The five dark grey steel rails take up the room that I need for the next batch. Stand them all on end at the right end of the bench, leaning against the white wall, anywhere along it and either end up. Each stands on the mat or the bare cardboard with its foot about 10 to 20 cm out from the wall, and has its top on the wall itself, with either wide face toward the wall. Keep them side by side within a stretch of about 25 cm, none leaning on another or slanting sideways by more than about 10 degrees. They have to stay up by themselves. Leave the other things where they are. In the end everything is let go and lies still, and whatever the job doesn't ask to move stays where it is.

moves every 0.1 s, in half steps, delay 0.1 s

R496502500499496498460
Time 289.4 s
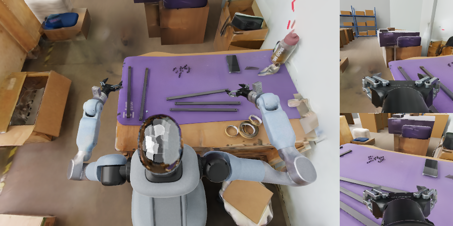C562 R597744427466558574591499542103e632699281 L404748449521531593598501478104e378752293

R490504502498492496460
R481510506496486491460
R472518505492478486472
R464522507490472482484
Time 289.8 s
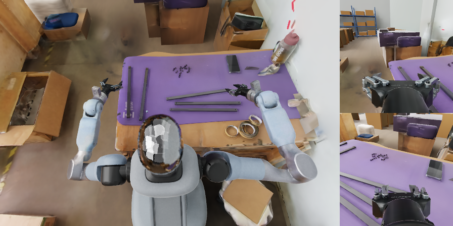C562 R594745427462561570586496550057e632696285 L404748449521531593598501478104e378752293

R465524509490470481493
R462526507490468481500
R463526509490470481500
R462528507488470481500
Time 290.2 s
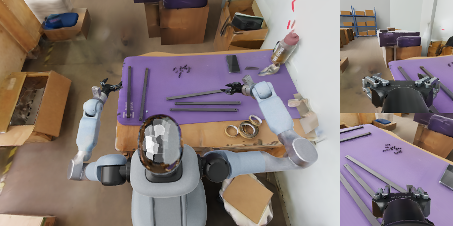C562 R585749429457571556571489569046e632687298 L404748449521531593598501478104e378752293

R460526508490468481500
R465526509490468481500
R464526507490468481500
R463526509490470481500
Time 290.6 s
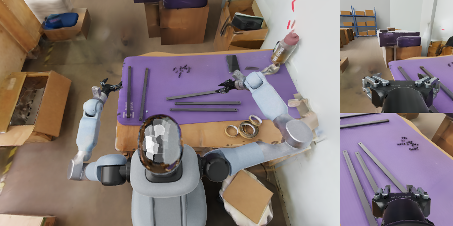C562 R576754430456581539550486585046e628677314 L404748449521531593598501478104e378752293

R463526509490470481500
R463524509490468481500
R465524509490468481500
R463526511489468479500
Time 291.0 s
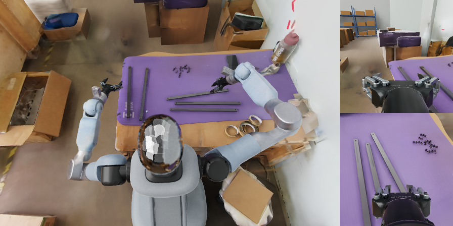C562 R567758431460589523526487596046e619670330 L404748449521531593598501478104e378752293

R463526511489468479500
R465522510490470482500
R473520509494476485500
R481518506495482487500
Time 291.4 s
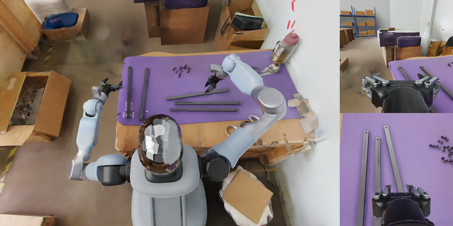C562 R558762433469595508502492600046e607665345 L404748449521531593598501478104e378752293

R484514503493486490500
R487510505496488491500
R491510504497490493500
R492510501497490493500
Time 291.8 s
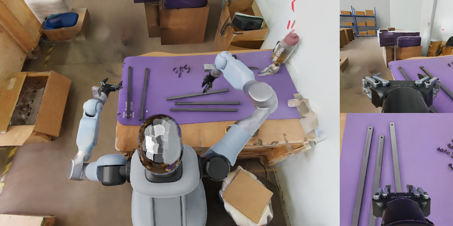C562 R555764434475597502491496600046e600665352 L404748449521531593598501478104e378752293

R494510502498492494500
R491508504496492495500
R493508503496492495500
R494506502498494496500
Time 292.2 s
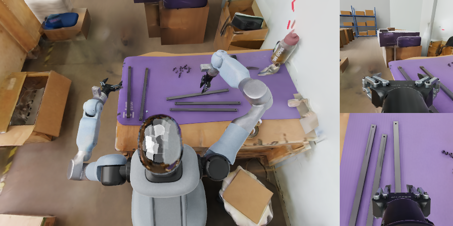C562 R552766434479598498484499599046e596664355 L404748449521531593598501478104e378752293

Re489490505
Re490490502
R502498504
R501496502
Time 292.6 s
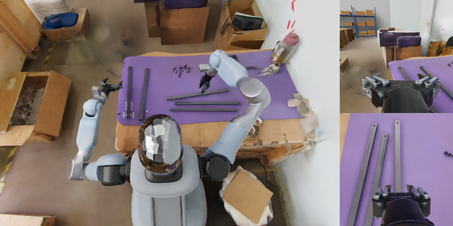C562 R552767434480598497482500598046e593664356 L404748449521531593598501478104e378752293

R501498502
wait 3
R495512498
R491526495501500497500
R487536490
R486540487
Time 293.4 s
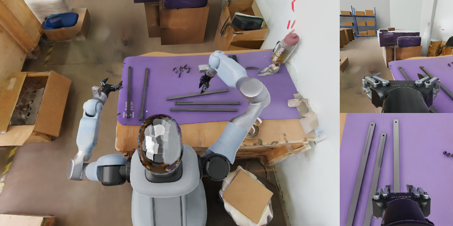C562 R551769435481598498483498599046e593664357 L404748449521531593598501478104e378752293

R490532491
R492528492
R496520495
R498514494
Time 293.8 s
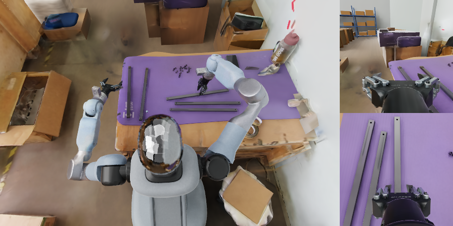C562 R549774434481598498483499598046e592666358 L404748449521531593598501478104e378752293

R498508496499500498460
R498506496499500498460
R500506496500500500466
R501504497500500500480
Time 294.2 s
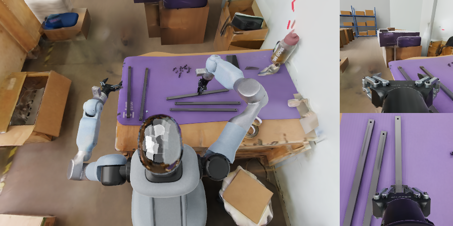C562 R549775433481598498483499599020e592666358 L404748449521531593598501478104e378752293

R501504497500500500480
R501504497499500498480
R501488497
R501472497
R500442500
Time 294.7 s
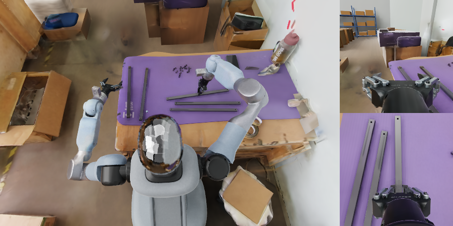C562 R549774433482598497483499599021e592665358 L404748449521531593598501478104e378752293

R499420503
R496444506
R496478506
hold
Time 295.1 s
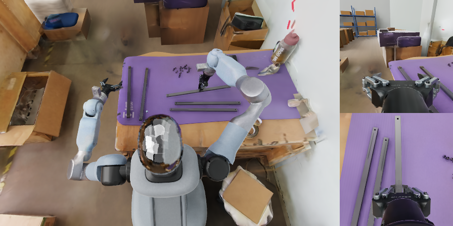C562 R549764433482598498483499598021e593661356 L404748449521531593598501478104e378752293

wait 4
R500492500
R503486501
R516474502501500497490
R528466504502500495490
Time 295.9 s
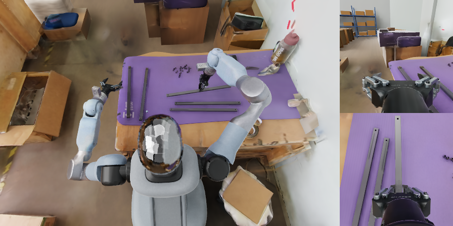C562 R550762433482598497483500599021e593660355 L404748449521531593598501478104e378752293

R548464506503502492490
R561468505502502488490
R569470503501502487490e496468486
R567470504503500488490e494466485
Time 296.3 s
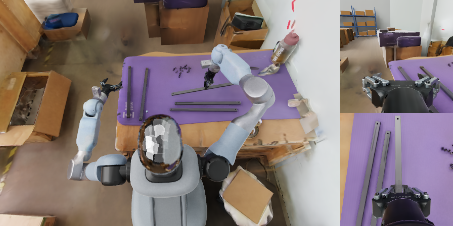C562 R560756433489599498484500599021e594656353 L404748449521531593598501478104e378752293

R569468503503500488490
R569470503503502486490
R570470505503502486490
R569470503503502486490
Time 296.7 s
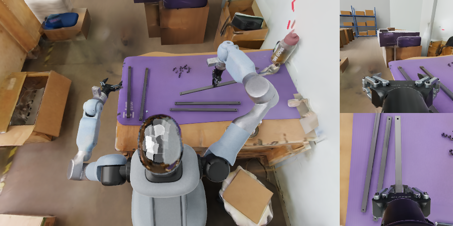C562 R573750433498600499484500599021e593651350 L404748449521531593598501478104e378752293

R571468503503502486490e489472489
R568470502501502487490e485470489
R570468505503502486490
R571468503503502486490
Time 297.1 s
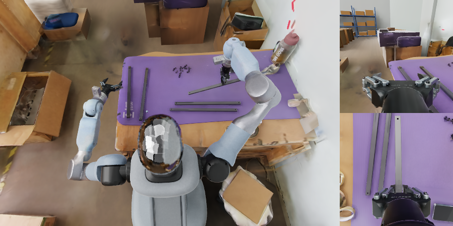C562 R587745433508600500485501599021e592647348 L404748449521531593598501478104e378752293

R571468503503502486490
R569468503503502486490e486476493
R568468502503502486490e482474494
R571466503504502483490
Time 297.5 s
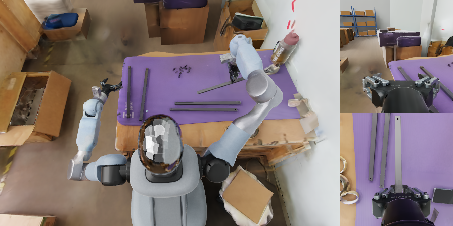C562 R601739433517599501486501599021e591644346 L404748449521531593598501478104e378752293

R571468503502502484490
R569468503502500484490
R569468503504500483490
R569468503504502483490e482482499
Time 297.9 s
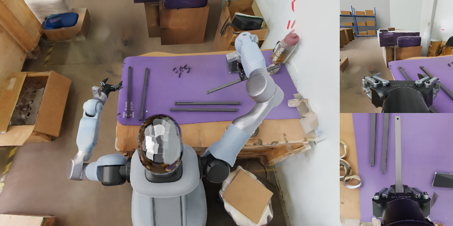C562 R615733433528596502487502599021e590642345 L404748449521531593598501478104e378752293

R568468502502502484490e477482501
R572464500502502484490
R572466502504502483490
R571468503504502483490
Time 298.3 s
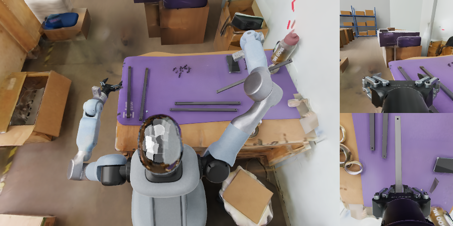C562 R629727434539592503488502599021e587640345 L404748449521531593598501478104e378752293

R570470501502502484490
R570468501501502482490e485494506
R572472500501502482490e483496507
R570472501503502481490
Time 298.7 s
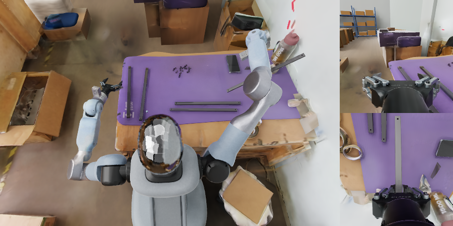C562 R643721434549587504490502599021e587639346 L404748449521531593598501478104e378752293

R574472499503502481490
R571472498501502482490
R571474498501502482490
R572474500503502481490
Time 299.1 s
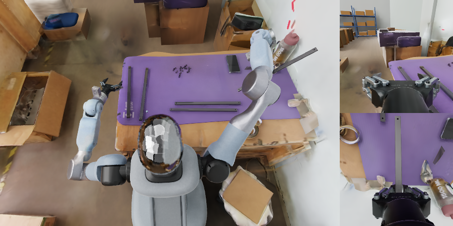C562 R657716434560580504491501600021e586640347 L404748449521531593598501478104e378752293

R572474500502502480490
R574474499500502480490
R571476498501502482490
R573476497502502480490
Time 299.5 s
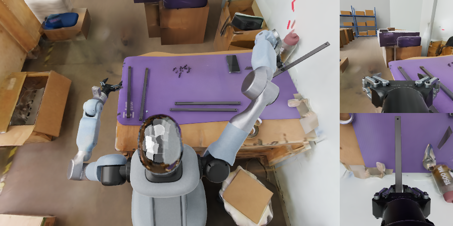C562 R671711434570572505492501600021e586642348 L404748449521531593598501478104e378752293

R574476499502502480490
R574478499502502480490
R575478498502502480490
R573480497501502478490
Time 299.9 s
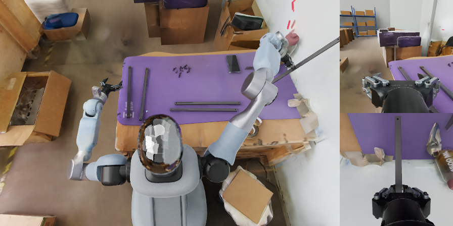C562 R686706434579561505493501600021e588647351 L404748449521531593598501478104e378752293

R571488498502502480490
R566496498502502484490
R559512497502502488490
R548518499501502493490
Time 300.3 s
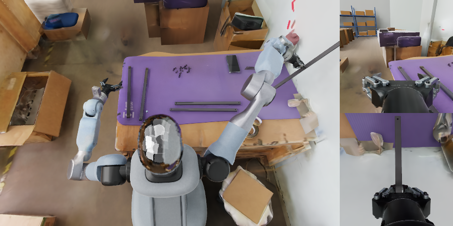C562 R699706434586551505494500600021e590653353 L404748449521531593598501478104e378752293

R535518500
R526516504
R519514505
R516514502
